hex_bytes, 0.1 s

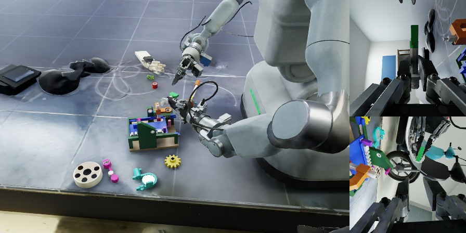R -2 635 954, -39 11 -91, 30 -92 -24, 23. L -22 640 839, -63 3 78, -1 100 -5, 12. Camera 873, 0 65 76, 100 0 0

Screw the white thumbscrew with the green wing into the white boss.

84B8087FA7D979D8B8C8E8047FF8658158057CDFFF
